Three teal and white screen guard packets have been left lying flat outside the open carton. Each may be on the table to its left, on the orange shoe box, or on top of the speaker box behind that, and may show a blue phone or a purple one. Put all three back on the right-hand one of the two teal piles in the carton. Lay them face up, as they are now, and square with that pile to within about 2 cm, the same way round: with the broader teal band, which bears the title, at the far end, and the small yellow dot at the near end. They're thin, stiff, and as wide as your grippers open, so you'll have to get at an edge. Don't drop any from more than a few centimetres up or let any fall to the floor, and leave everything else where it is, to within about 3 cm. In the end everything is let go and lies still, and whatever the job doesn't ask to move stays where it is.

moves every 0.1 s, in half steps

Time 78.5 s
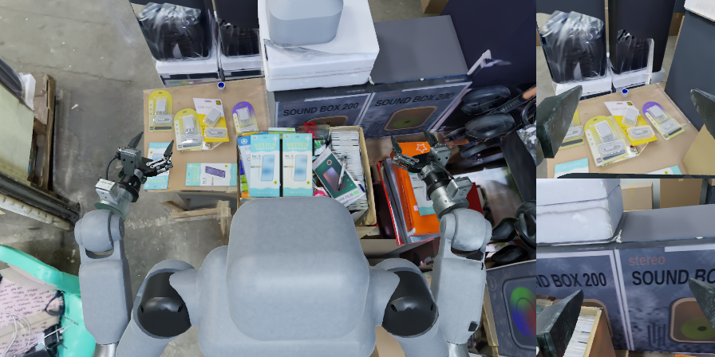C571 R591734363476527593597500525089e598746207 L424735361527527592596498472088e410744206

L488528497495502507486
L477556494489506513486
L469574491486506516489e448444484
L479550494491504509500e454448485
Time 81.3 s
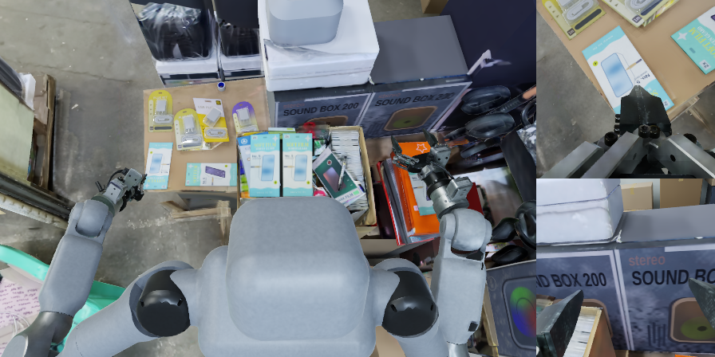C571 R591734363476527593597500525089e598746207 L397798354518573566581528447000e379715218

L492516499496502504500
L494514499
L494508501498500502500
L498504500
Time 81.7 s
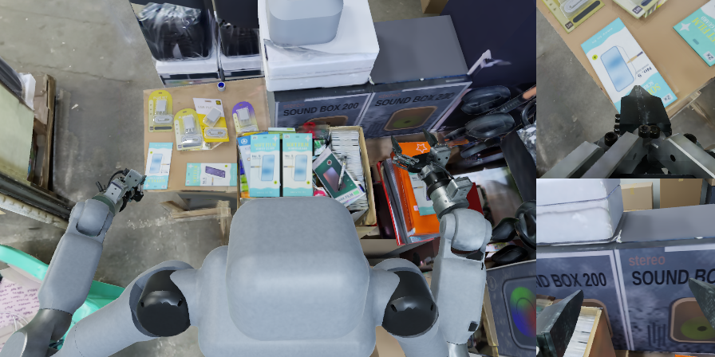C571 R591734363476527593597500525089e598746207 L396800353518574565580528447000e378715219

hold
hold
hold
L501512528495506507500
L502524554487512510500
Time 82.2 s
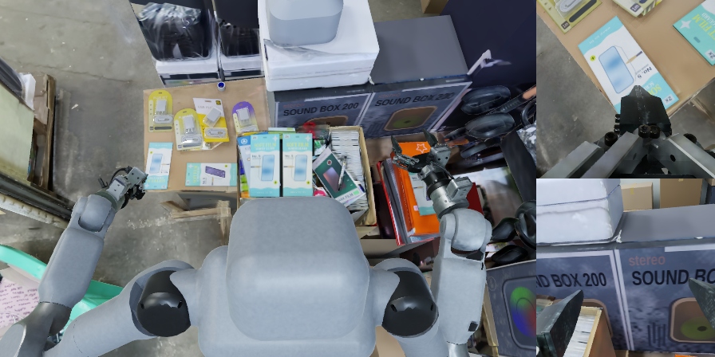C571 R591734363476527593597500525089e598746207 L397802357517577562577528443000e376715225

L497524567487512511500
L495528565487510511500
L499532564485512512500
L496528569485512512500
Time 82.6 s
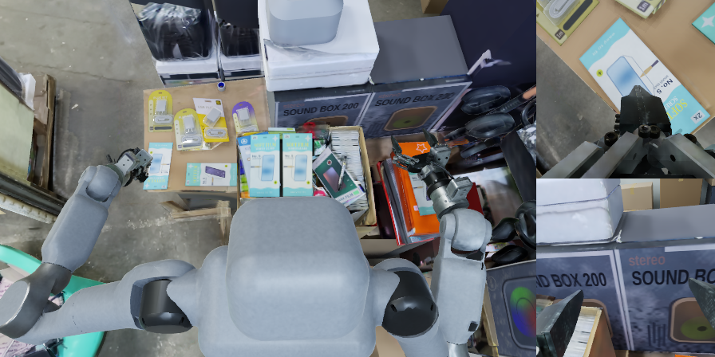C571 R591734363476527593597500525089e598746207 L396807368516583553570529434000e372716243

L498526573487510510500
L500526572487510510500
L500526570487510510500
L498526571487510510500
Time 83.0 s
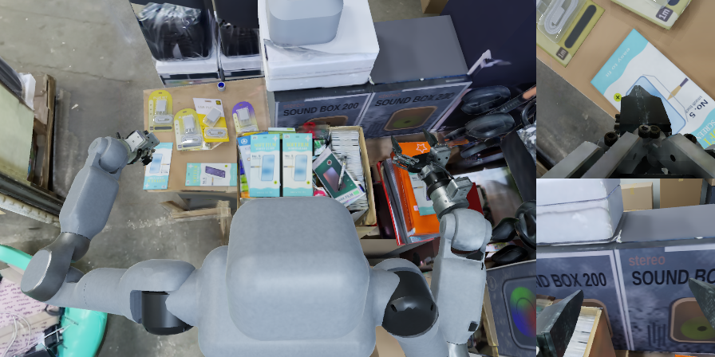C571 R591734363476527593597500525089e598746207 L397813381513589543561527426000e376726262

L498528569487510511500
L498526569487510511500
L499528566485510510500
L497528561487510510500
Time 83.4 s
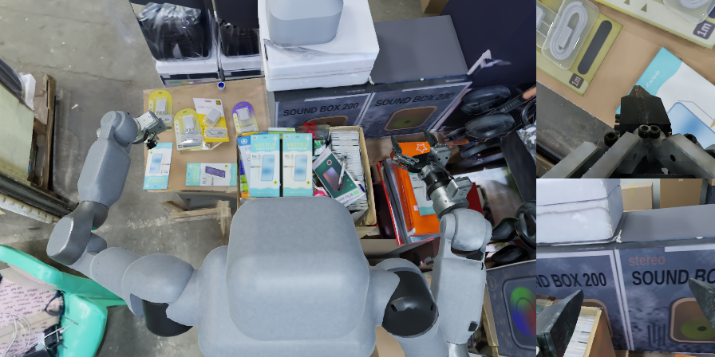C571 R591734363476527593597500525089e598746207 L397819397508594532551524417000e385731284

L496526551489508507500
L494520533491504505500
L493524513
L494528499
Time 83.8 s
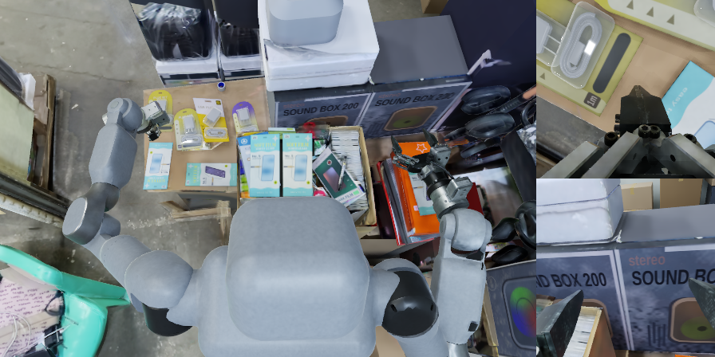C571 R591734363476527593597500525089e598746207 L397823403506596528548521415000e391731295

L497530492
L501528494
L502522496
L499520494
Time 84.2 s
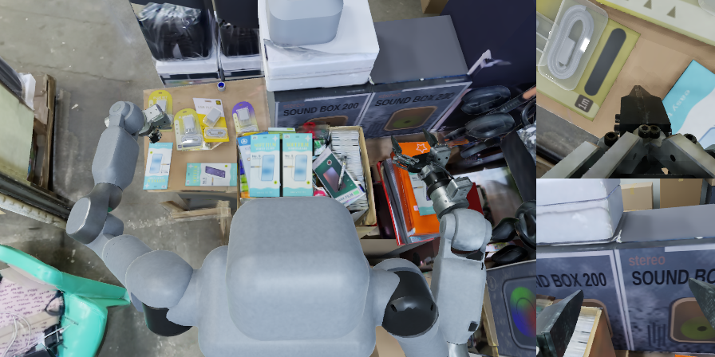C571 R591734363476527593597500525089e598746207 L396827402506596527548521415000e393733295

L500520496
L500520496
L502520496
L500514496
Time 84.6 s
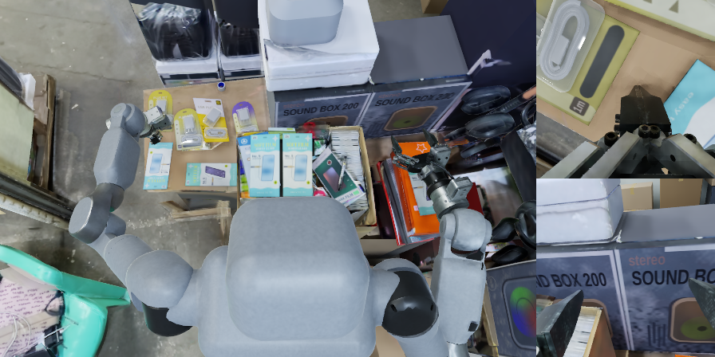C571 R591734363476527593597500525089e598746207 L396830402506596528548521415000e393733295

L501510494
L501508494
L501508494
L501508494
L501508494
L502508496
L502508496
L501508494
L501508494
L501508494
L501508494
L501508494
L500506480
L500504464
L500504450
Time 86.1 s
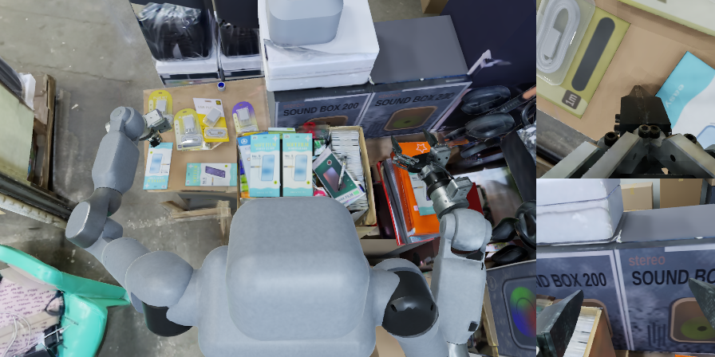C571 R591734363476527593597500525089e598746207 L396830400506596528548522415000e392734293

L500504446
L502504445
L502504447
L504504461
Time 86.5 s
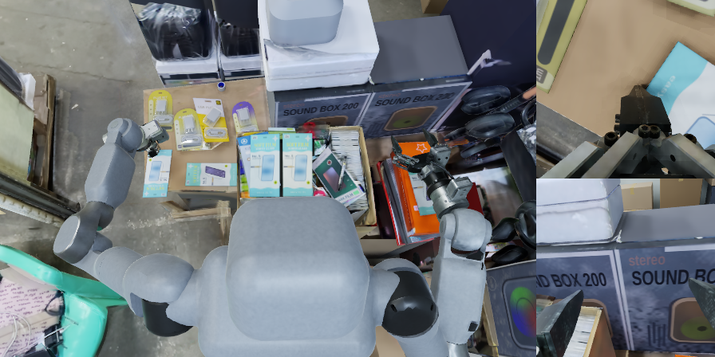C571 R591734363476527593597500525089e598746207 L395830390506596528548522415000e386733283

L503504475
L504472483500500502514
L504442485502500502505
L511448473517500510506
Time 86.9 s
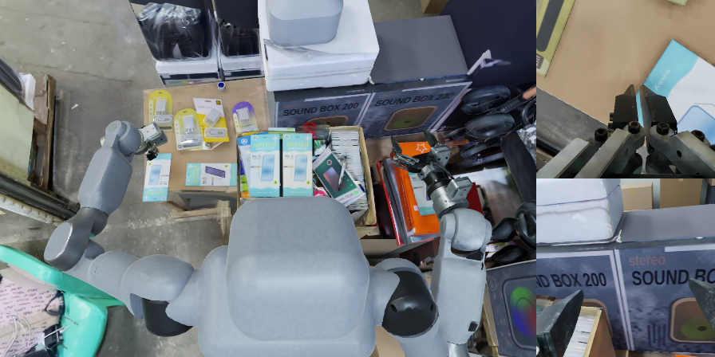C571 R591734363476527593597500525089e598746207 L394824386502595531548526416006e382731276

L513470454528498517500
L528498422526502519508
L528494426528502519507
L526492427528500519510
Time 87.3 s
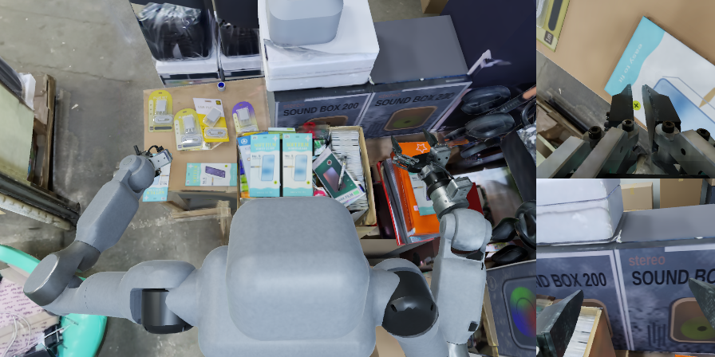C571 R591734363476527593597500525089e598746207 L395821374487585550544551426012e378728256

L526494425528500519507e503502401
L524494425528500519510e522520393
L522496423528498517507
L520496423528496517510
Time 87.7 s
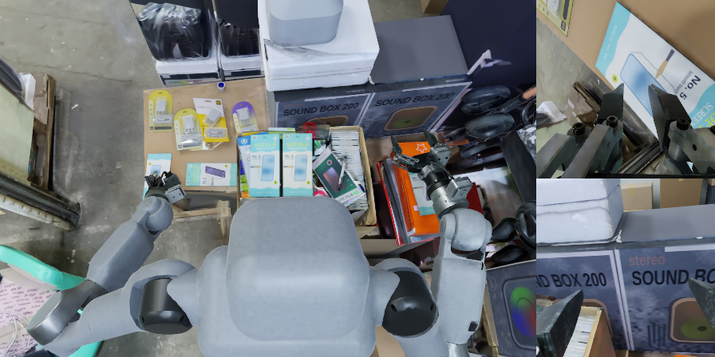C571 R591734363476527593597500525089e598746207 L398819360474569568534572440023e383732234

L516498424528496517507e568536386
L512498424528496517509
L508498427526496519506
L507504455513496511500e557518437
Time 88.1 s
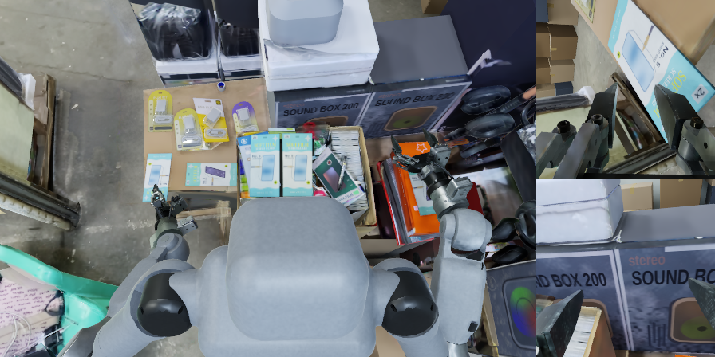C571 R591734363476527593597500525089e598746207 L401818347465550579525587457032e395737215

L507508459511498509507e568522440
L498492462519496512506
L500508450515496510505
L501506472507498507500e552510464
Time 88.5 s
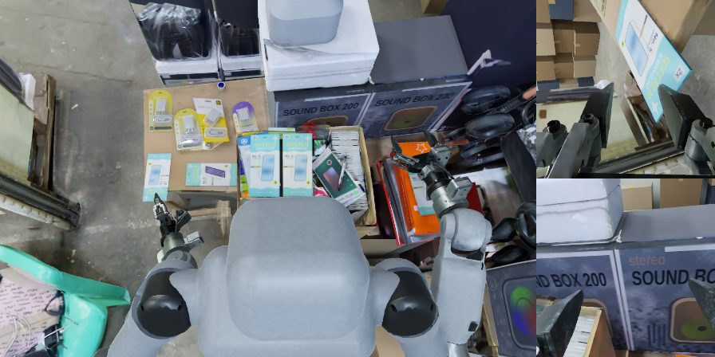C571 R591734363476527593597500525089e598746207 L401817340460538584519593467038e406740205

L500504478507498505506e558514465
L496498478511496505506
L495504476507498507500
L498502482505500506500
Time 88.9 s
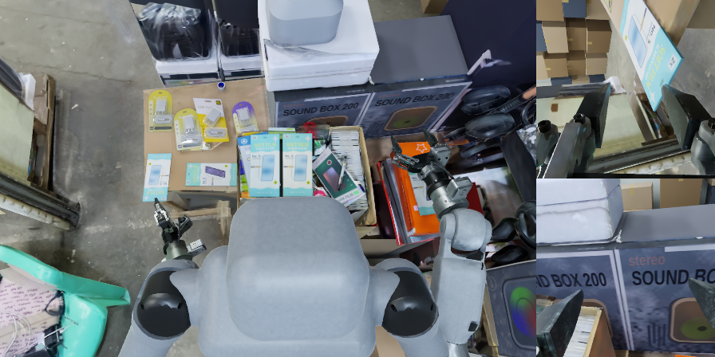C571 R591734363476527593597500525089e598746207 L402817335458531585514595473044e416742199

L500500484506500503500e554510476
L502500486507498505500e566512475
L494504481504494504500
L494500487504498504500
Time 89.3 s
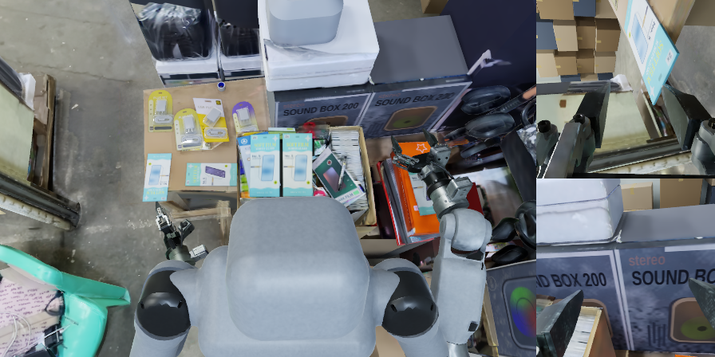C571 R591734363476527593597500525089e598746207 L403817333456526586512597477044e424743196

L497500492
L496502496e516504496
Le516504496
L496502500
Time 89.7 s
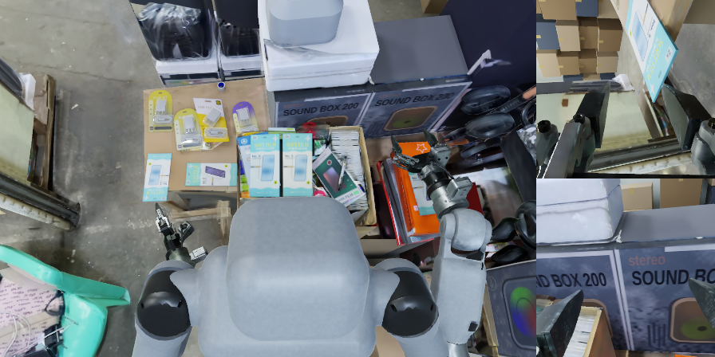C571 R591734363476527593597500525089e598746207 L403817332456525586511597478044e426743195

hold
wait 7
L484512502504500504500
L470526503509500505500
L460538500509498505500
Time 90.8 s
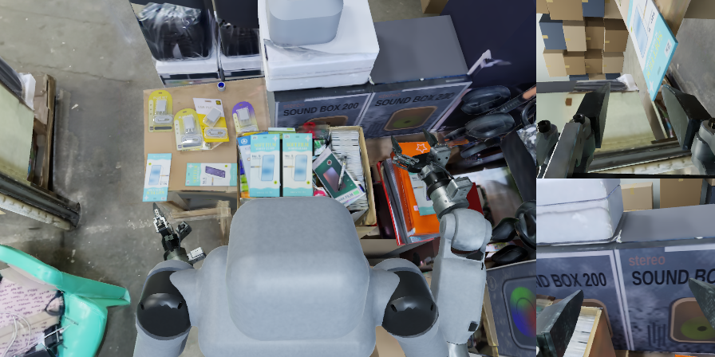C571 R591734363476527593597500525089e598746207 L399820333456520588509598482044e427746198

L460540500506498503500
L462538502506498503500
L460536502507498505500
L466526518504498504493
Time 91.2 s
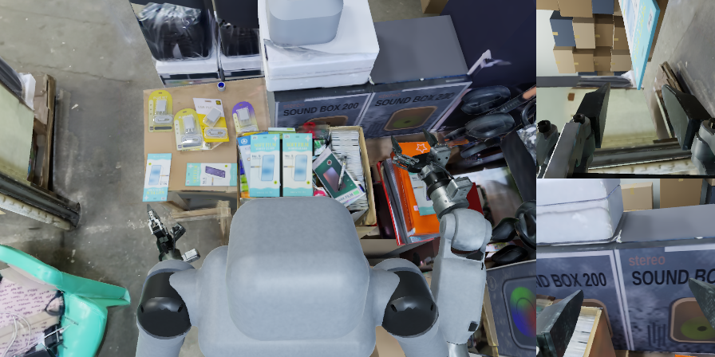C571 R591734363476527593597500525089e598746207 L391827334455514588506599487044e427751203

L471514531500498502493
L480502538500500500495e477512531
L483500530e475506525
L494502515
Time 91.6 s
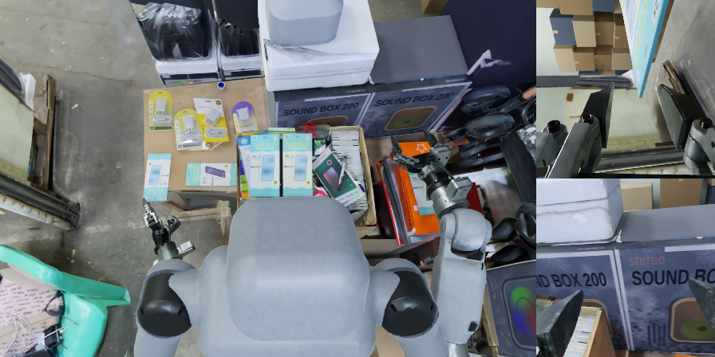C571 R591734363476527593597500525089e598746207 L387827340454514588506599488038e424754209

L497504512500500500489
L493504513500500500489
L494502517500500500492
L493502513
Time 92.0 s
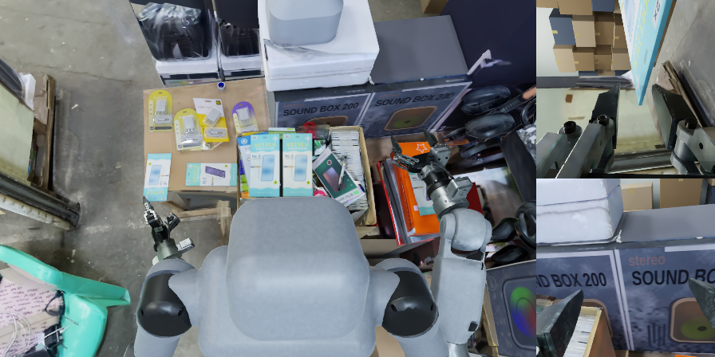C571 R591734363476527593597500525089e598746207 L386828343454514588506599487028e424755211

L493502513
L493502513
L497500508
L499500506500500500473
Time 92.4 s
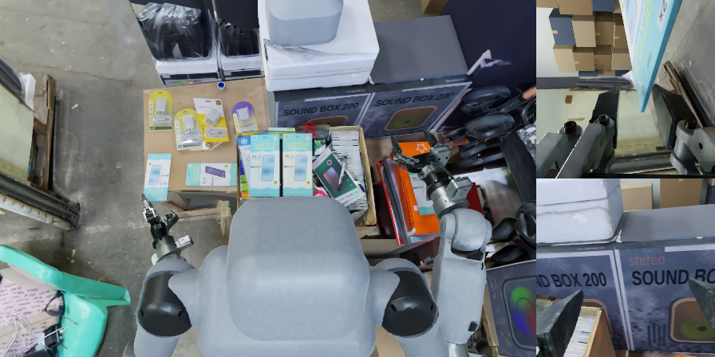C571 R591734363476527593597500525089e598746207 L385828344454514588506599487028e423755212

L498502504500500500473
L498500504500500500483
hold
L502504498
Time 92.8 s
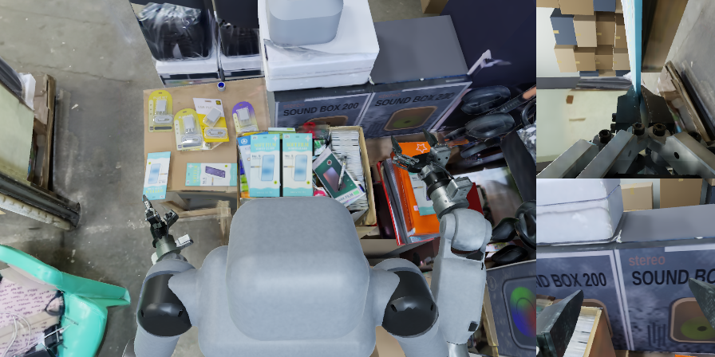C571 R591734363476527593597500525089e598746207 L385828345454513588506599488004e423755212

L502504498
L500504498
L500504498
L502504498
L502504498
L502504498
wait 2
L503472494
L507444489
Re527470487 L509426489
Re536460482 L516418500501504492498
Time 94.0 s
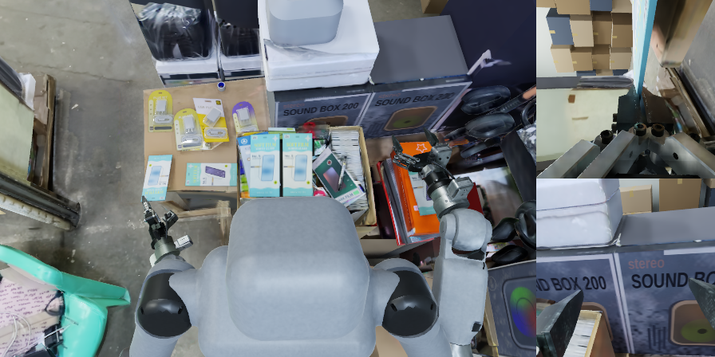C571 R591734363476526593597500525089e600744206 L387820343454518587508598484003e421750206

R498508498 L525416505498508482498
L521426508500508486498
Re533462486 L529430511500510484499
Re540452483 L540432512495512474499
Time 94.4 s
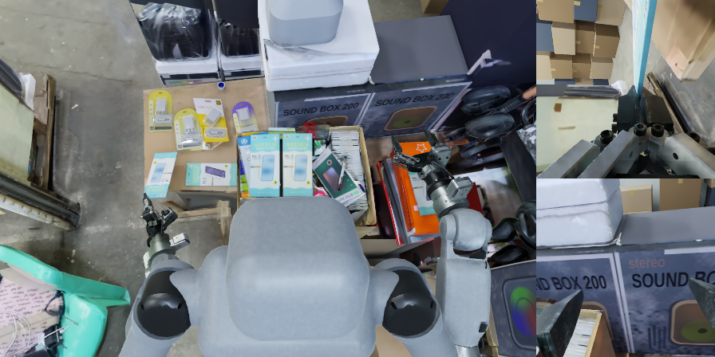C571 R591734363476527593597500525089e604739204 L392810342463529588522595478003e414741199

R500506498 L530434515498510482499
L530430515498510482499e482466482
Re529464491 L538434512493510475499e478460480
Re535456488 L526434515498508484499
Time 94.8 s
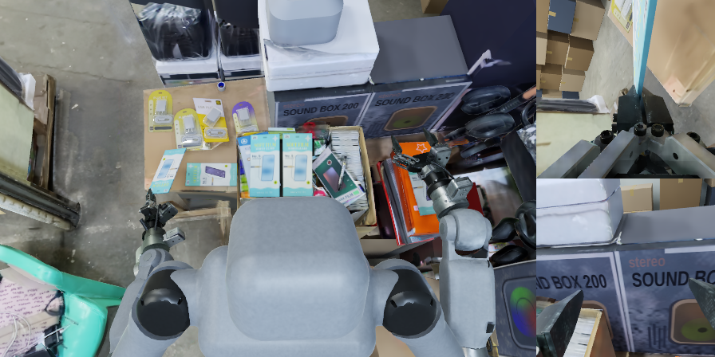C571 R591734363476527593597500525089e607735203 L399801344474539588535589471003e409733195

R500504498 L528432517500510482499
L537434510493510475499
L526434513498508484499
Re528464495 L528434515498510484499
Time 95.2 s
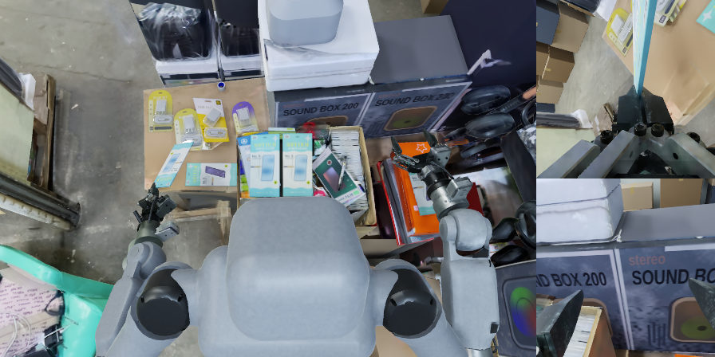C571 R591734363476527593597500525089e610732202 L406792344487548587547580463003e404727194

Re530460495 L536436512493512475499
R498506498 L524434517500508484499
L524436515498508484499
L535438510493510475499
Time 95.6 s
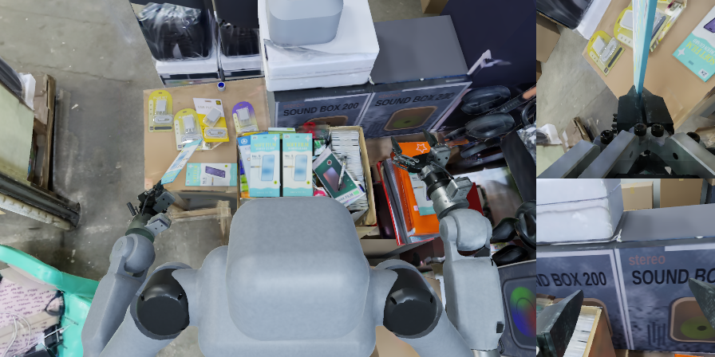C571 R591735362476527593597500525089e612728201 L414783345503555583558567454003e401723195

Re520472498 L522436516498508486499
Re522470498 L522440514498508484499
L534436512493510475499
L520442516498508484499
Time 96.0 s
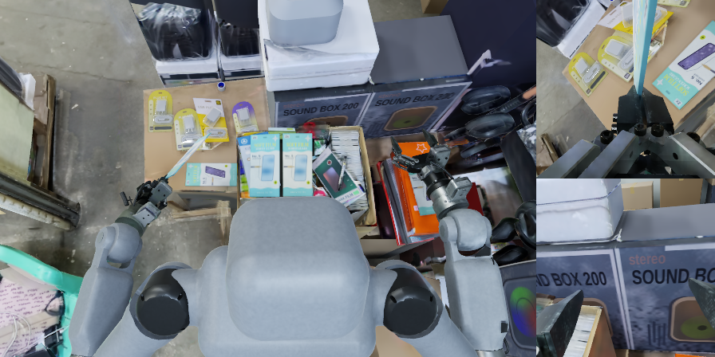C571 R591735362476527593597500525089e615726202 L421774346518559579564554446003e397722197

R482496504499490508500 L520440518498508486499
R462496506498478516500 L534436512493510477499
R475498507497484512500e530480521 L518440518500506484499
R475498507497484512492e533478522 L518444518498506484499
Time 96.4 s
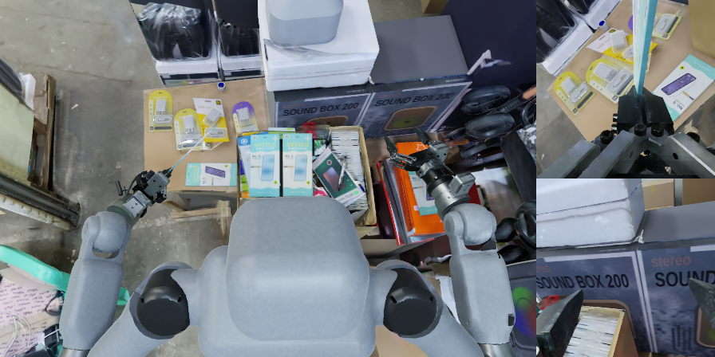C571 R585734363462526589593509536088e619724205 L428764347532559574568540438003e394723202

R460500504496476517492 L532440513493510475499
R473502507497484512494 L516446518498506484499
R473500509497484512494 L516452516496506484499
R456498507496476519500 L534442512493510475499e464490542
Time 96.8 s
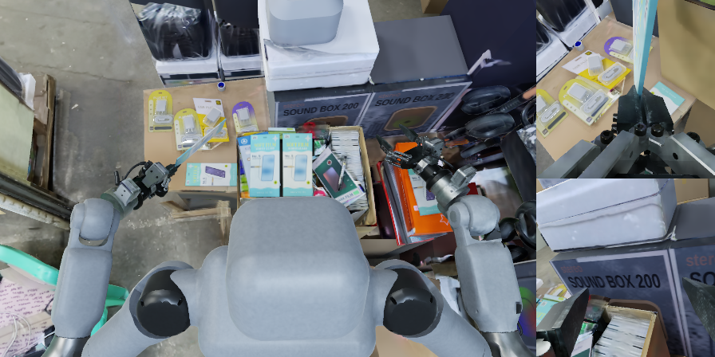C571 R578734363449523583586519547080e623722209 L435756347546558568569525432003e390724208

R475500507497484512500 L516452516498504484499e469484532
R473500507497484512495 L518462514494506485499
R456498507496476519500 L538452512491510473499
R473500509497484510500 L520464516496506484499
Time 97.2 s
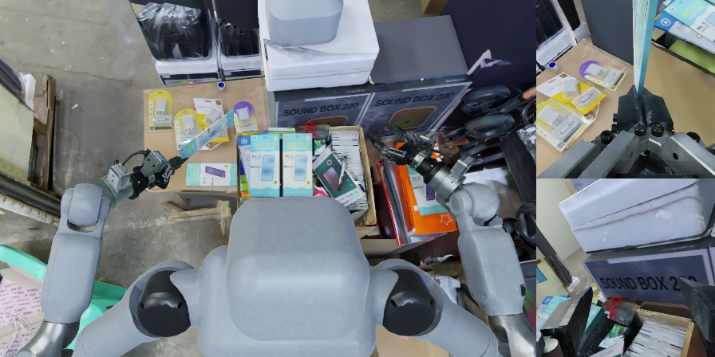C571 R569733364434518573574530560074e630721219 L443746349561552560566508426003e383721217

R473502509497484512500 L522470514496506482499e473476529
R456498505498474520500 L544458511491510473499e464466540
R453502509496472521493 L548464515489510471499
R453502511494472519493 L552464516488510469499
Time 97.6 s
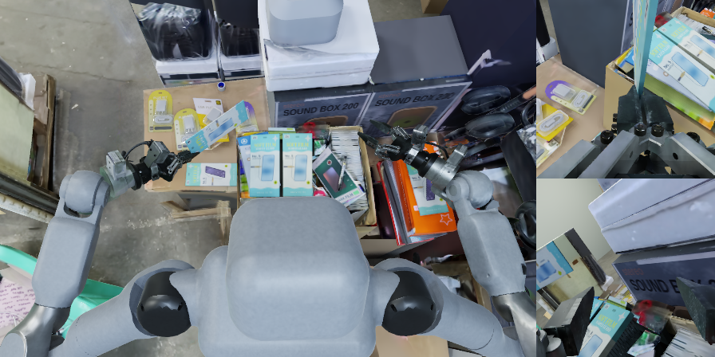C571 R560732365420509559557541572070e635719230 L453738349576542550559487420003e377716225

R453500511494472519491 L556470516488510469499e466462554
R455502513496474519494 L558472516489510471499e464450558
R473504509497484510500 L533492510492506485499
R473502509497484512495 L538494512494506485499
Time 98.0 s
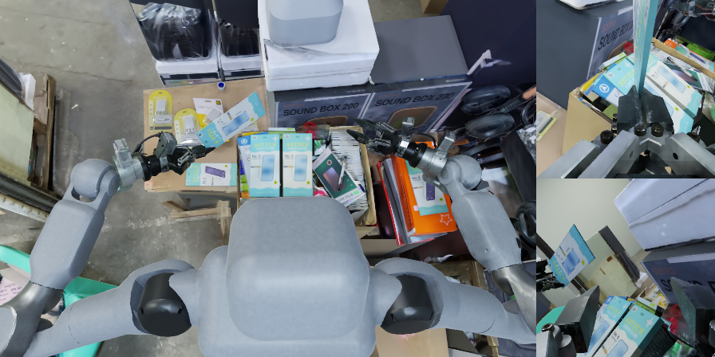C571 R552731366410500544539548579062e638719244 L464734351586530541549470418003e371710235

R463496508496478519500 L558486512491510475499
R473502511497486512500 L539494510494506485499
R473498513497486512495 L538502512494506485499
R463496508496478517500 L560494511491508475499e502532554
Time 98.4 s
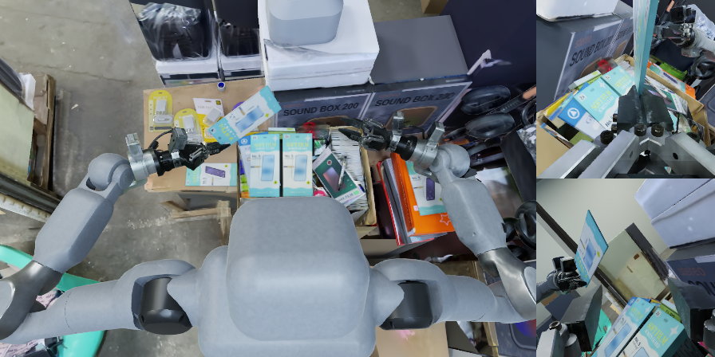C571 R544731366405492530521554582057e635726254 L475732352593517533537458417003e369707245

R473498511498486514500 L543500509492506483499
R473498513498486514495 L549496509494508481499
R465500510496478517500 L560494513493510475499
R471498511498484514500 L549498511494506481499
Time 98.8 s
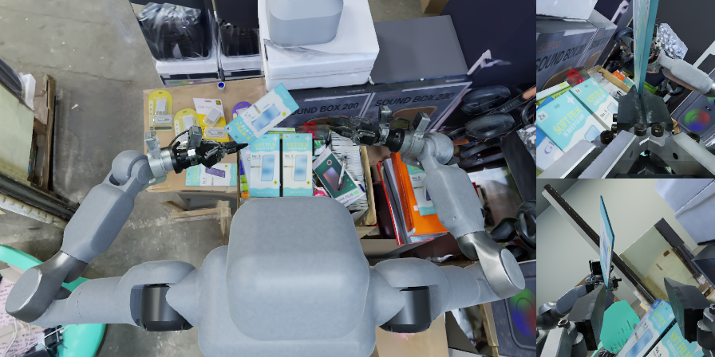C571 R537730367403482517503557582052e629735265 L486732352597503526524447419003e374723252

R473498513498486514495 L544496513494504483499
R473500509498484514500e478514553 L547494511494506479499
R471500511497486512500e480508553 L549498509494508479499
R485504508499492506500 L525500511497504490499
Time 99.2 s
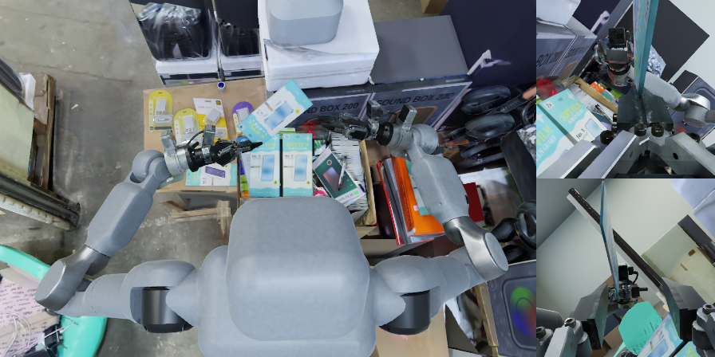C571 R532729368404473507490557581048e624738274 L495731352597491521512441420003e381734256

R489502507499494506500 L519500510497502494499
R489504505497494506500 L521498510497502492499
R487502506497494506500e495494527 L525500507497502490499
R491504505499494506500e501488526 L519498508497500492499e508508517
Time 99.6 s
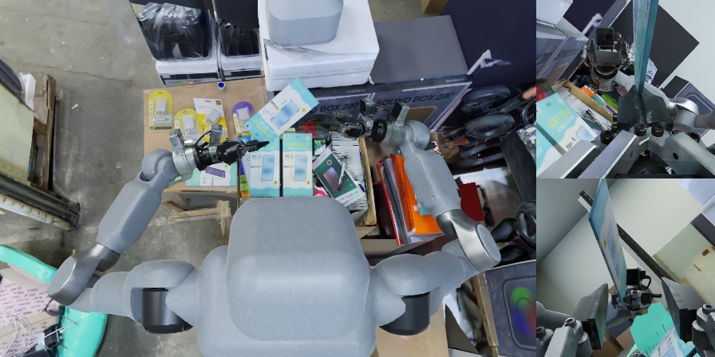C571 R529729368405468501482558580048e621739279 L500731353597485518505437422003e385739260

R492506503500494502500 L515498508499500494499e504502516
R495504507498496502500 L513500509500502496499
R494502505498498504500 L513500509500502496499
R494504503498498504500 L515500506498500496499
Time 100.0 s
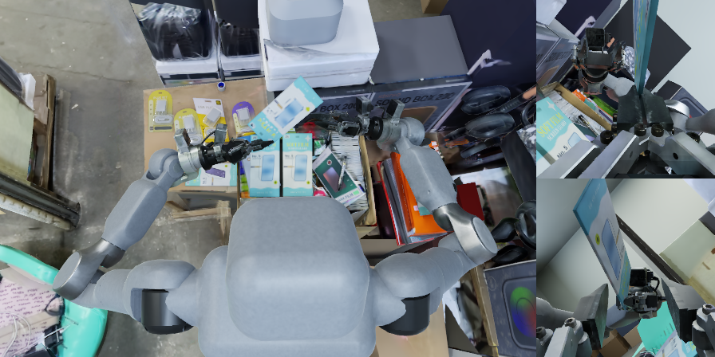C571 R527729369406466497477557579048e620739283 L503731353597481517501436423003e386741262

R494506503498498504500e502490516 L513498507500500496499
R498504504e505488511 L507498507
R502508502 L501500508
R506506503 L499500506
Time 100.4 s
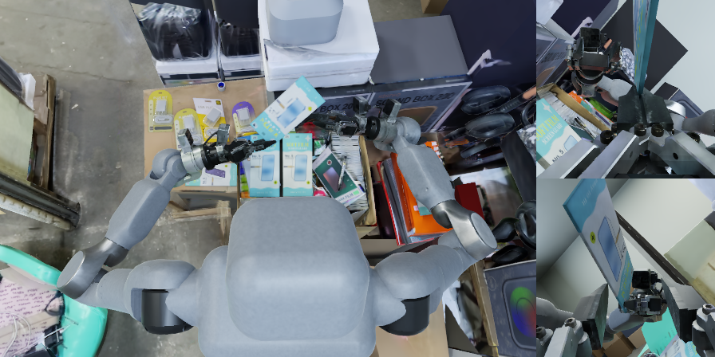C571 R526729369407464496475557578048e620738285 L504731353596479516499435424003e388742263

R506506501 L501498506
R506504501 L501498506
R504504502 L501500506
L500500504
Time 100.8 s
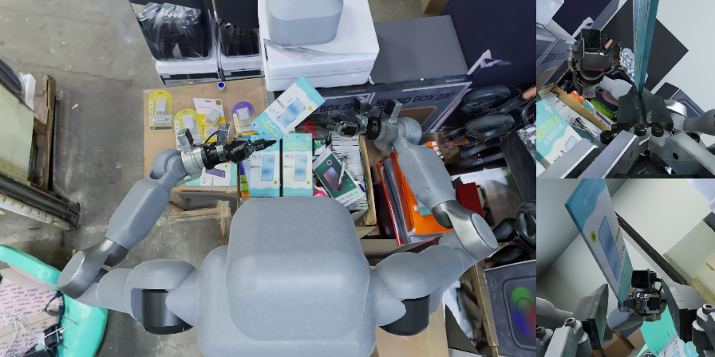C571 R526729369407464497475557578048e621737284 L504731354596479516499436423003e388742263

hold
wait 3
R500490486497512492500
R503482472492522485500
R504474449492524483500
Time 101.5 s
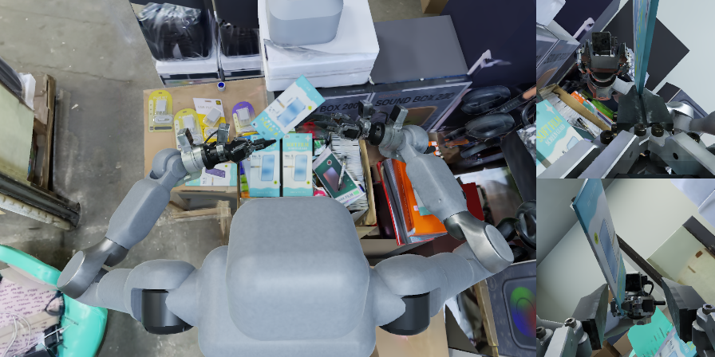C571 R527728367405471510490562578048e627734276 L504731354596480517500436423003e388742263

R500472446492524483500
R473478461497510490489
R456482481500500498489
R456484499500498502492
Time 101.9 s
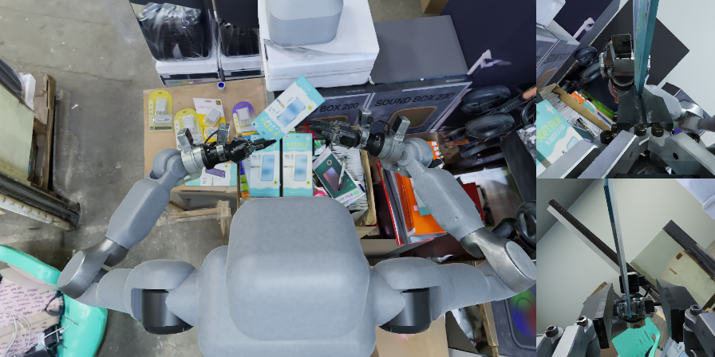C571 R523724363404478519500565576038e633728266 L504731354596480517500436423003e388742263

R464484498
R480490498
R484492498502498500489
R482492500500500500489
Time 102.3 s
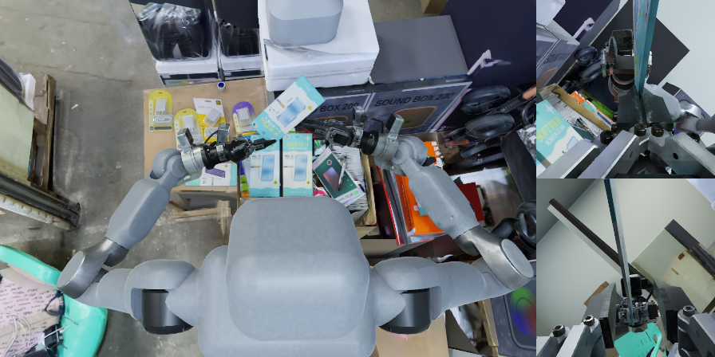C571 R519723363404478519500565576031e632730267 L504731354596480517500436423003e388742263

R480490500500500500492
R480492498
R482490498
R482492498
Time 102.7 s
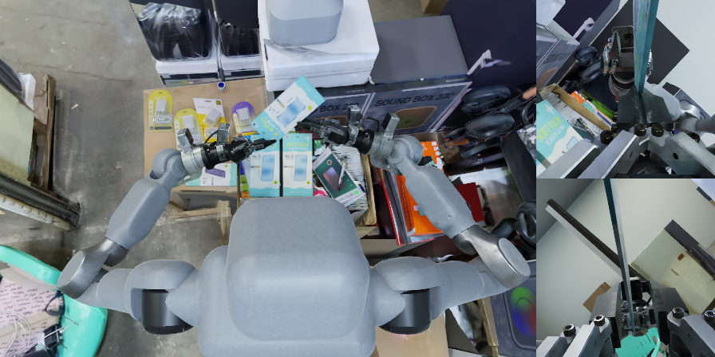C571 R516722364404478519500565576026e631731268 L504731354596480517500436423003e388742263

R486492498
R490494497502498502474
R492496497502498502474
R494496499500498502483
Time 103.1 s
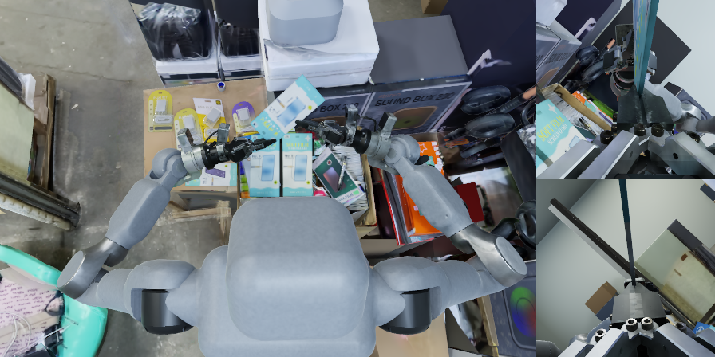C571 R514721363404477518499564577003e630732269 L504731354597480517501436423003e388742263

L500496498
hold
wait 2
L500498498500500500521
L500498498500500500521
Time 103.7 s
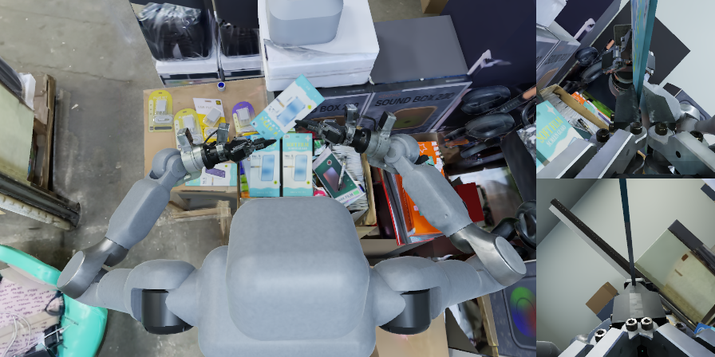C571 R514721363404477518499564576003e630732269 L504730354596480517500436423012e388742263

L500500500498500500516
L498506504498498502505
L498506504
L498504502
